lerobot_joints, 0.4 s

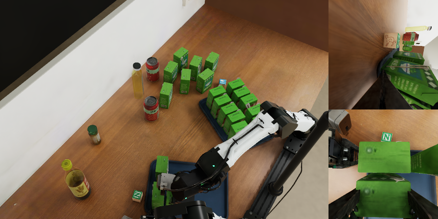R joints 67 140 121 -45 19 34, 268 266 78, 44 25 -86, 50 -87 0, 55. L joints 44 128 64 -50 60 28, 300 339 19, 46 -76 -46, 23 -40 89, 0. Camera 78 580 1101, 33 -47 -82, -82 -58 0
{"right_j1.pos": 67.4, "right_j2.pos": 139.8, "right_j3.pos": 121.2, "right_j4.pos": -45.1, "right_j5.pos": 19.3, "right_j6.pos": 33.6, "right_grip.pos": 55, "left_j1.pos": 43.8, "left_j2.pos": 127.6, "left_j3.pos": 63.6, "left_j4.pos": -49.6, "left_j5.pos": 59.6, "left_j6.pos": 27.9, "left_grip.pos": 0}

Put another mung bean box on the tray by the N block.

{"right_j1.pos": 67.7, "right_j2.pos": 139.6, "right_j3.pos": 122.7, "right_j4.pos": -46.1, "right_j5.pos": 20.2, "right_j6.pos": 33.7, "right_grip.pos": 90, "left_j1.pos": 43.8, "left_j2.pos": 128.4, "left_j3.pos": 62.7, "left_j4.pos": -47.9, "left_j5.pos": 54.1, "left_j6.pos": 27.5, "left_grip.pos": 0}
